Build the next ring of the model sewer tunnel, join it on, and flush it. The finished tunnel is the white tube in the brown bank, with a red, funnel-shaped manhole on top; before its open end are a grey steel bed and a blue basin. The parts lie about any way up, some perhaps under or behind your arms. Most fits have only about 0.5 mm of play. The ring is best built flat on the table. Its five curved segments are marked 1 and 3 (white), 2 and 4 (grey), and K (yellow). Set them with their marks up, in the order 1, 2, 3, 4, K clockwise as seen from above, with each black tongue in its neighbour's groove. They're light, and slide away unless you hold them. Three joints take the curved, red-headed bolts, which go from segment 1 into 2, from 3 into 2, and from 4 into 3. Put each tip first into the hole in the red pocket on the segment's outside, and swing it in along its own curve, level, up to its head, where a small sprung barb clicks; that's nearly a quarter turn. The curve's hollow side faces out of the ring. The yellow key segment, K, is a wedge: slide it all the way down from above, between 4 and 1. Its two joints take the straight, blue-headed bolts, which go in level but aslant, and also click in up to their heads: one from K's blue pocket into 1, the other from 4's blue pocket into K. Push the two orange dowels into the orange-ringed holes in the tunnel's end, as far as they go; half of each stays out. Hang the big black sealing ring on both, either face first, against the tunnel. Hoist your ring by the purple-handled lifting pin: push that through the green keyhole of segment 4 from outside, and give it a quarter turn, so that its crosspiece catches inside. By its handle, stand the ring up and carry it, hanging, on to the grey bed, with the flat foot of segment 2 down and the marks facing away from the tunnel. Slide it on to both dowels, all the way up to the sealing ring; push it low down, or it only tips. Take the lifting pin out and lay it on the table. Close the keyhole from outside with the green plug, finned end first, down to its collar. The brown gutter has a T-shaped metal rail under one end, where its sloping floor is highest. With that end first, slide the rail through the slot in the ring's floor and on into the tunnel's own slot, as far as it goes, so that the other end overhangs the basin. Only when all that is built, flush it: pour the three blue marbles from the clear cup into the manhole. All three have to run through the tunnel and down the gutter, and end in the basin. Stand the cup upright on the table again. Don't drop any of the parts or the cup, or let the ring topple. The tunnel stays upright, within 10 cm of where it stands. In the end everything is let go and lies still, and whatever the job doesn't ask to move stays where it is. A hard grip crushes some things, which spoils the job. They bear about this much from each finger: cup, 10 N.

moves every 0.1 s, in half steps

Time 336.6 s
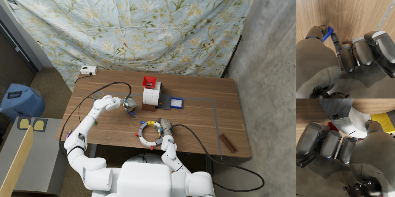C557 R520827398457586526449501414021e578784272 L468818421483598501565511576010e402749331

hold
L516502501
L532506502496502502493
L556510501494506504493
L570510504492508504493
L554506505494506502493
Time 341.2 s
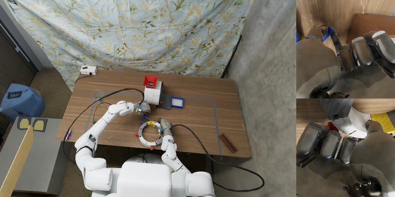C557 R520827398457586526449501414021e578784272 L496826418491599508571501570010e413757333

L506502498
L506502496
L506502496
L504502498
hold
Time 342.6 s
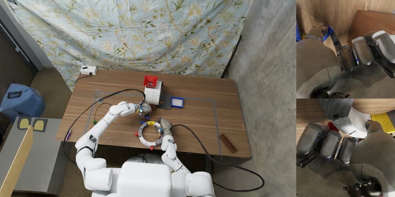C557 R520827398457586526449501414021e578784272 L498826416491599508572501570010e413758332

L508500494
L508500494
L508498494
L506500492
L504500496
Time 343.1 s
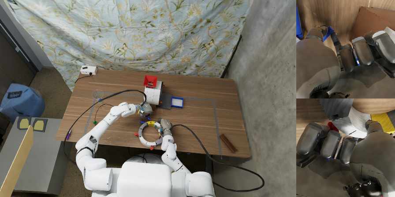C557 R520827398457586526449501414021e578784272 L500826415491599508572501570010e413759332

hold
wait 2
L502498498
L504500496496500502493
L506500494494500506493
L510498493492500508493
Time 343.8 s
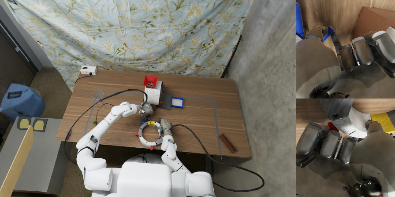C557 R520827398457586526449501414021e578784272 L501826414488599505571505570009e415759333

L512498491492500506494
L514498493492500506495
L512498493490500509495
L514498491490502509495
L514498493492502508495
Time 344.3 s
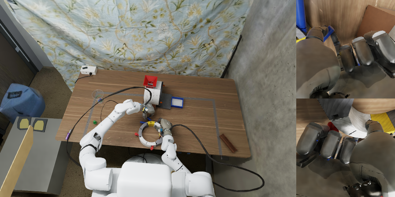C557 R520827398457586526449501414021e578784272 L502826412481598497570516570008e419758336

L514498491490502507495
L514498491490502507495
L514498491490502509495
L515498489494502504495
L515498489496502502495
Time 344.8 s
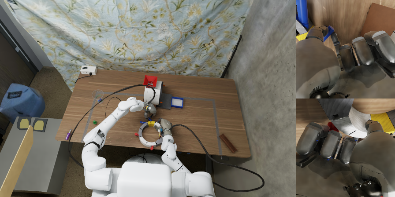C557 R520827398457586526449501414021e578784272 L504826411475596491569524568008e424756340

L514500491
L514500491
L512500491
L513500489
L513500489
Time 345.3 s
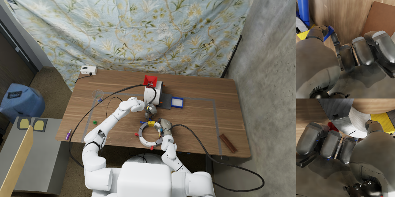C557 R520827398457586526449501414021e578784272 L504826410474596491568525569008e424756340

L511500489
L512500491
L510500491
L510500493
L510500493
L508500494
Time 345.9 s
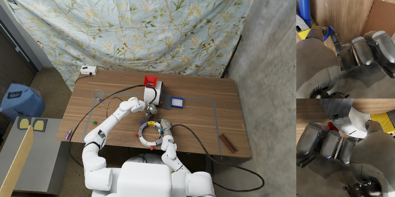C557 R520827398457586526449501414021e578784272 L505826410474596491568525568008e424757340

L506500496
L506500496
L504500496
L504500496
L504500498
L504500498
L504500496
L504500496
L504500498
L502500498
L502500496
L504500496
L502500498
hold
L500500500
L498500502
L496500504
L494500504
L494500506
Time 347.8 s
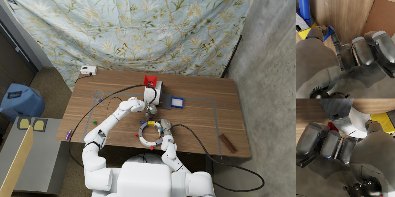C557 R520827398457586527449501414021e578784272 L505826410475596490569525568008e425756340

L492500506
L492500506
L494500506
L494500506
L492500506
L494500506
L494500504
L494500504
L494500504
L496500504
L496500504
L496500502
L496500502
L496500502
L496500502
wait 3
L500500500
L504500498
L504500496500500500514
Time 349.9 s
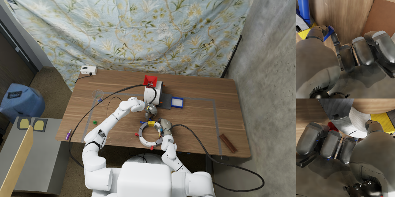C557 R520827398457586527449501414021e578784272 L505826410474596491569525568008e425756340

L506500494
L506500494500500498506
L510498491
L510498493
L510496493
L510496493
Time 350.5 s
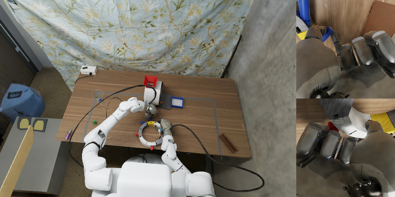C557 R520827398457586527449501414021e578784272 L505826410474596491569525568015e424757340

L508492496498502498506
L504488496498502500506
L500468498
L498448498
L482438495504494498500
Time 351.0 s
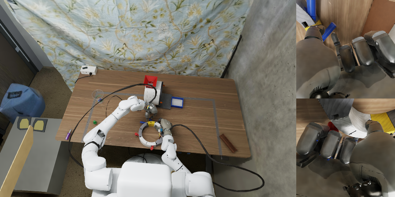C557 R520827398457586527449501414021e578784272 L505822408474596489569526567019e423756340

L463438490504490498500
R502500502500496500490 L443462481504482500500
R504498504500494500490 L433484480504476500500
R506498506500494500490 L435498478502476500500
R508498508500494500490 L433502478502476500500
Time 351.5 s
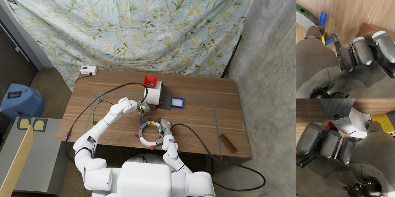C557 R519827398456586524452500412021e580783273 L491812405477597489556523580019e410758329

R511498509502492500490 L431500478504474500500
R513498509502492498490 L431500478502474500500
R515500509502492498490 L433502476502474498500
R513500509500492498490 L429500478504474498500
R515500509500494498490 L431502478502474500500
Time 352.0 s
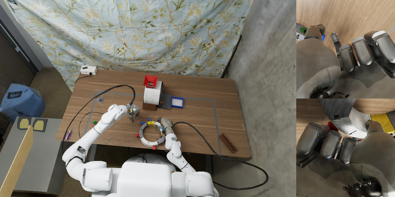C557 R520827399454586521459501409021e585781274 L474811402481597487536519591019e398759315

R515498511500494498490 L431502476502474500500
R515498511502492500490 L431500476502474500500
R515498511502492500490 L431500478502476502500
R517500511502494498490 L433500478504474500505
R517500509500494498490 L431500478504472500505
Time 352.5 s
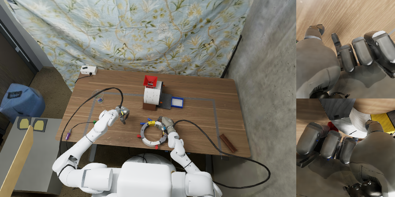C557 R521827400452586518465501406021e589780275 L457810398484598486514516598021e390756302

R515500509500494498490 L433502476502474500500
R517498511502492498490 L433502476502476500500e471476450
R515498511502492498490 L429500476502474500500e473474447
R517500511500494498490 L431502476502474500500
R515498509500494498490 L433502476502474500500
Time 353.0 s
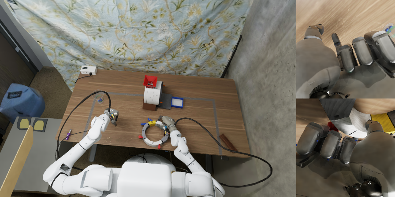C557 R522827401451586515472501404021e592778277 L440810394488598486491513599023e384751290

R515498509502492498490 L429502476502474500500
R517498509502492498490 L433500478502474500500
R517500511500494498490 L431502478502474500500
R517498511500494500490 L431504478502474500500
R515498511502494500490 L433504478502474500500
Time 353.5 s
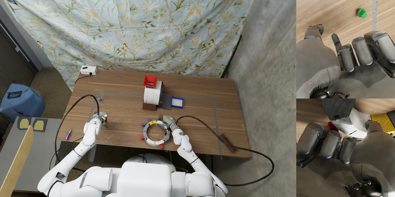C557 R523827402450586511479501402021e595776278 L422809389491599487469510595023e383750279

R517500511502492498490 L435506478502474498500
R515500509500492498490 L433508478504472498500
R517498509500494498490 L433508480504474500500
R517498509502494498490 L435510478502474498500
R515498509502492498490 L431512480502472498500
